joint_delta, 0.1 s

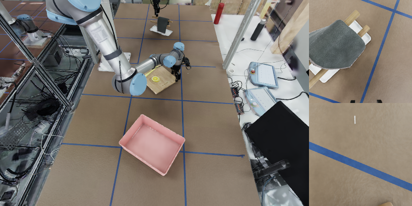R joints 38 -50 74 -77 115 39, 540 -173 11, 0 -1 -100, 37 -93 1, 87. L joints -49 -85 -133 -87 -122 -72, 348 432 237, 0 -2 -100, 33 -94 2, 35. Camera 434 -1137 996, -4 57 -82, 100 7 0

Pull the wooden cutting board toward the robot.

R499498502499500501499 L505495500503503494501
